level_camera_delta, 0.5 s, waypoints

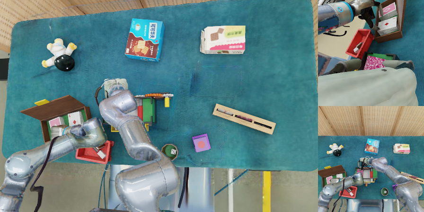R -345 755 100, -58 55 -60, -32 52 79, 44, tips -6 95 118, -20 139 141, -25 92 89, -46 87 89, -60 89 72. L -549 844 2, -4 84 54, -100 1 -9, 71, tips 31 86 126, 47 152 135, 43 85 81, 56 87 66, 71 88 55. Camera 906, -19 98 10, 98 19 0

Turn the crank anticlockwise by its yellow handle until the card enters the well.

R552492531524475479512t500499502i500502500m500500500 L500500500500500500506t500501499i500499500
